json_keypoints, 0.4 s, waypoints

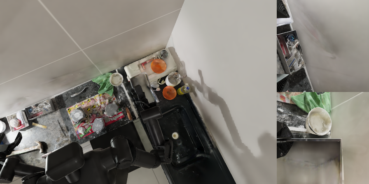R 335 -417 173, 63 11 -77, 6 -99 -9, 5. L 375 452 292, 77 -27 -58, -34 -94 -1, 103. Camera 134 -370 1490, 13 -5 -99, -39 -92 0
{"right": {"points": [259.2, -429.6, 265.1, 334.3, -404.1, 174.3, 335.9, -428.9, 172.0]}, "left": {"points": [282.7, 485.2, 361.5, 353.5, 394.5, 291.1, 395.6, 510.1, 292.1]}}

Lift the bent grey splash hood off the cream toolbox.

{"right": {"points": [127.9, -423.5, 186.9, 194.8, -397.7, 90.2, 195.2, -417.5, 87.3]}}
